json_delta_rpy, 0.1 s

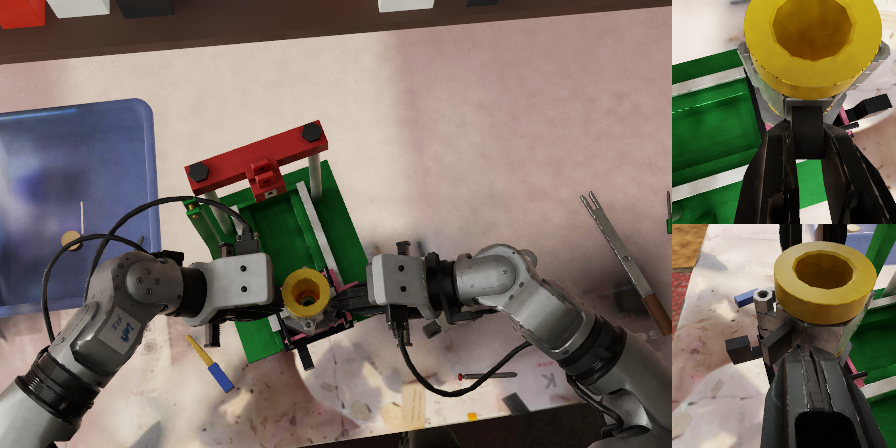R 246 3 100, 2 90 -43, 100 -2 0, 2. L 256 76 92, -2 -71 -70, -100 2 1, 14. Camera 107 22 899, 27 -3 -96, -9 -100 0

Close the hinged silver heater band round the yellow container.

{"right": {"position": {"x": 0.7, "y": -2.1, "z": 0.2}}, "left": {"position": {"x": 0.0, "y": 0.3, "z": -0.1}, "rotation": {"roll": -0.1, "pitch": 0.1, "yaw": -0.3}, "grip": 0.00}}
